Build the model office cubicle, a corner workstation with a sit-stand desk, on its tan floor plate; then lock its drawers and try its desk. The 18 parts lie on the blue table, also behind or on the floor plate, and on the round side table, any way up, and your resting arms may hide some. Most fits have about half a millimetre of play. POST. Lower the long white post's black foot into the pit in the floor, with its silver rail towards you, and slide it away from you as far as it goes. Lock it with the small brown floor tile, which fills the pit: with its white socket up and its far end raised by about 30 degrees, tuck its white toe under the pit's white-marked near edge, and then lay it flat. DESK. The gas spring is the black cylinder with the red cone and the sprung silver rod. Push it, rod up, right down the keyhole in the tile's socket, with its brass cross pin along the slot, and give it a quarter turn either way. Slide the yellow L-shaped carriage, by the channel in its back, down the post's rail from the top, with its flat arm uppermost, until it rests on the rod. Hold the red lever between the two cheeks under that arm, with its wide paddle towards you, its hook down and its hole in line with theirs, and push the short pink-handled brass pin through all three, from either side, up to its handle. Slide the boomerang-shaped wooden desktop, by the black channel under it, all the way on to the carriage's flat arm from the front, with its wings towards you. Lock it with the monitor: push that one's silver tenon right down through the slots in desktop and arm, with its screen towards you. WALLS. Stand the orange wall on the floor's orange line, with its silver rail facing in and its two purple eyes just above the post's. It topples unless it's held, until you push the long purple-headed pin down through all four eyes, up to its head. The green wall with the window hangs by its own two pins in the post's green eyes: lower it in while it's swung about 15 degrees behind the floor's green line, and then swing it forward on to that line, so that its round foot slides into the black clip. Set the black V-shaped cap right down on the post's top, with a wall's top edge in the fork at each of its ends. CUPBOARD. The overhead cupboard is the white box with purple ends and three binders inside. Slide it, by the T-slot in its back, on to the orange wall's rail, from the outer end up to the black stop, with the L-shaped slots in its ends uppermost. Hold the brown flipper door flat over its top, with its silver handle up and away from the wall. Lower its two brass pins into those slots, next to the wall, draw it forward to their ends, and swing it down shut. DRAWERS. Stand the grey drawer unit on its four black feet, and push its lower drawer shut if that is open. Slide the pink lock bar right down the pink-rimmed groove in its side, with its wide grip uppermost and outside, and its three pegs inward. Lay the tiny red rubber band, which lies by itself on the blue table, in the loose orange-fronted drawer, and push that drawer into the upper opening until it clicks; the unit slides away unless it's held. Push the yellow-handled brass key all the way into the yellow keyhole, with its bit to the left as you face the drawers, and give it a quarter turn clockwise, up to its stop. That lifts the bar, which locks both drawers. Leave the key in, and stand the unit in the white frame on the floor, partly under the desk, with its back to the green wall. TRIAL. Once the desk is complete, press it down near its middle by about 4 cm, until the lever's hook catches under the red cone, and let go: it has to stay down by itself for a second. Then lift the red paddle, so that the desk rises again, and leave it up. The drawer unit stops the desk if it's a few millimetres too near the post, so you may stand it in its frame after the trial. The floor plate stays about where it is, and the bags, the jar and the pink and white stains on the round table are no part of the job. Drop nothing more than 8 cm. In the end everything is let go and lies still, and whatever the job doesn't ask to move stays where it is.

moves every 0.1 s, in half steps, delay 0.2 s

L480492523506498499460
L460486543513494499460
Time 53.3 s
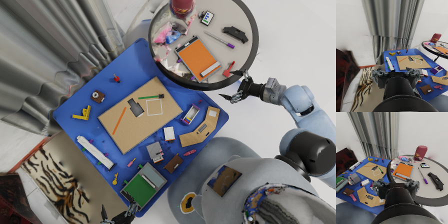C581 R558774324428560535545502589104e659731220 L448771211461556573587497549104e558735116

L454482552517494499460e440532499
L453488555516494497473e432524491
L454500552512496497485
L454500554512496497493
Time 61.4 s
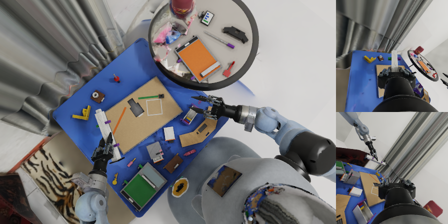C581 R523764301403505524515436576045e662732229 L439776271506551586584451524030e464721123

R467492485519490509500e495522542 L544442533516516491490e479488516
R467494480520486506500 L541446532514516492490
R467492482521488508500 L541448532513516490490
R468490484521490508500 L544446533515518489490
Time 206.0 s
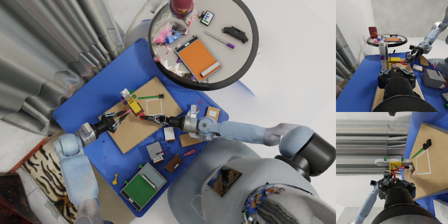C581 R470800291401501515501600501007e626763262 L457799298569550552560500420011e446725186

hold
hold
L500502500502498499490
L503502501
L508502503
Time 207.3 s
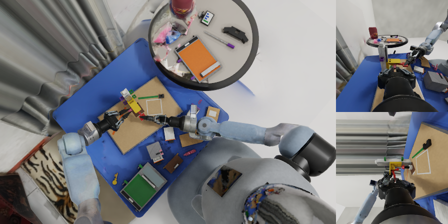C581 R470801291401501515501600501007e626763262 L459799299569549553561501421011e446724186

L505502502
L503502503
L503500503
L505500502
L505502502
L503502503
L503500503
L505500502
L505502502
L503502503
R500500500500500500514 L503500503502500499514
R500500500500500500509 L505500502502500499509
R500500500500500500506 L504502500500500500507
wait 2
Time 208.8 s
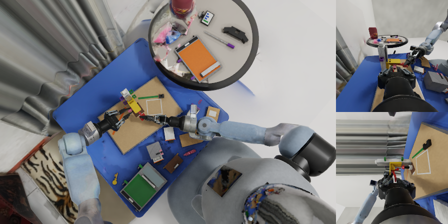C581 R470801291401501515501600501015e626763262 L460799300569549554561501421019e446725186

hold
R521500497 L484490490
R541500494 L470480478
R552502494 L456472472
R550498495 L453468469
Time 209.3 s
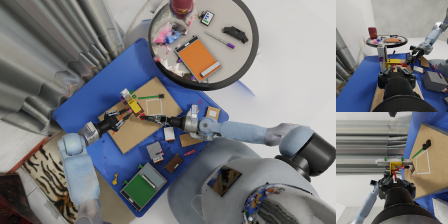C581 R471800291401501514501600501015e627763262 L460799299569549553561501420020e446724186

R544480491503500501540 L449480460
R537462485503498501540 L444494451
R533452481503498503540 L445502446
R519468489503500503532 L464502470
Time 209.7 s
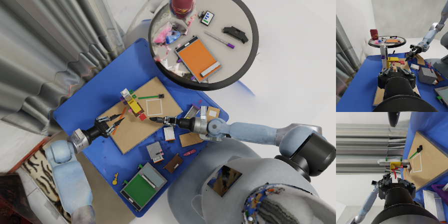C581 R482799289401501514501600501034e636758262 L450794290569549553560501420020e444721181

R492468482509496505520 L485502491
R470454472514492507510
R460442466515490509500e479512498 L503498503
R473462479510494507500e486510493 Le494486505
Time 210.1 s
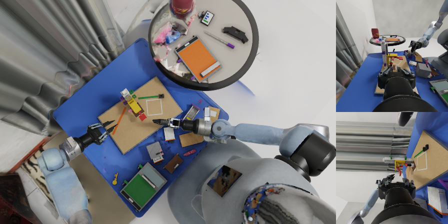C581 R484793286401499512500600505073e640756262 L444795285568550553561501421020e443720179

R475464479508494507500 Le492484506
R469456470515492509500 L498502496
R462444460516490510500
R477462478510494507500
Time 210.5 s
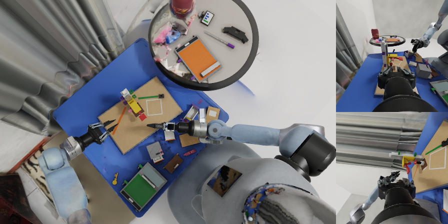C581 R477784279400493505494599514075e637758262 L444794285569549553561501421020e442719180

R478464477510494507500
R473456464515490509500
R466442459517490512500
R478462477510494507500e482510495 Le494486507
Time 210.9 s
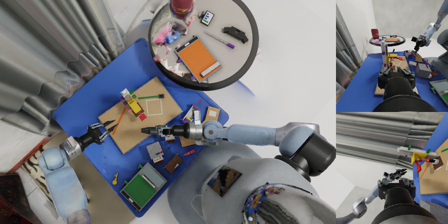C581 R473777274401489500489597521075e634759264 L444794285569549553561501421020e442718180

R481464473510494507500e483508492 Le494484507
R479456463516492510500 L499504498
R472444453517490512500
R481464473510494508500
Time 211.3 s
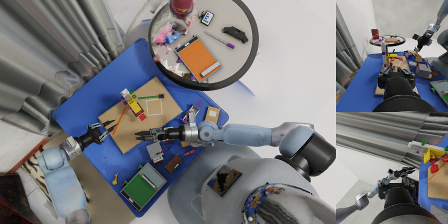C581 R467767266402483491481593531075e629761264 L444794285569549554561501421020e442717181

R485464472510494508500
R482458460516492510500
R477444449519490513500
R486462469510494508500
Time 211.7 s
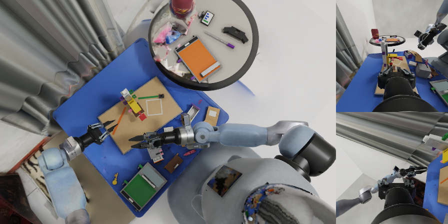C581 R463760259404478484473588538075e625763266 L444794285569549553561501421020e441716181

R489464467511494510500 Le494488507
R488458455517490512500 Le494486507
R485450448517488514500 L500504496
R488450446520490515500
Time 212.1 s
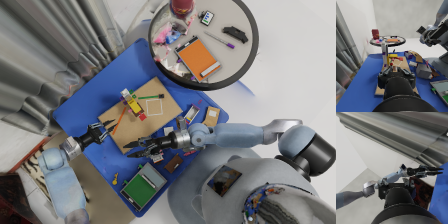C581 R460752251407473476464582546075e621764268 L444794285569549554561501421020e441715181

R490450441520490515500
R491452447517490514500
R496454447518488516500
R497456442521488517500
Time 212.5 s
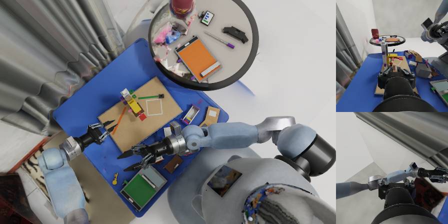C581 R458744241411469466455572553075e616765271 L444794285569549554561501421020e441715181

R498462448517490514500
R504460446516490515500 Le496490506
R506460440519488518500 Le496488506
R504466447517490514500e468498526
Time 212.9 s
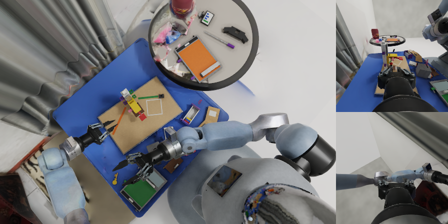C581 R457735228419465453442558558075e608766274 L444794285569549554561501421020e441714181

R507470448518490516500e468496530
R516470438522486519500
R511478453517490514500
R513480452517490514500
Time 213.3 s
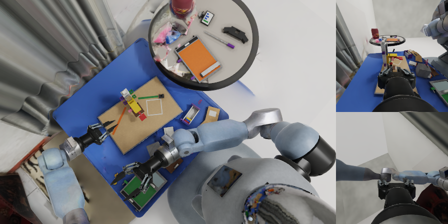C581 R458729218426464444433545559075e603765278 L444795285569549554561501421020e440713182

R521478440522486519500
R517480455514490516500
R519484456516490515500
R525490440522486519500e464490527
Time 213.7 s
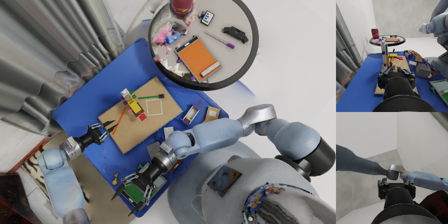C581 R462725206436465432423526558075e596764283 L444795285569549554561501421020e440713182

R518486459516490515500e469490528
R521492460516488515500
R532496446522486519500 Le497490508
R520496462515490513500 Le497490508
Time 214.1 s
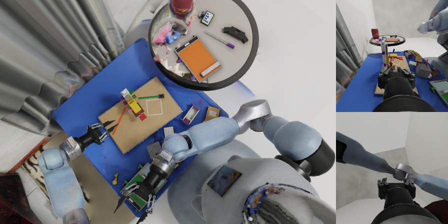C581 R466722198444467424417513555075e591763286 L444794285569549554561501421020e440713182

R525500464513488514500
R536508453520486519500
R542514448526482523500
R545514449526480523500e461480529
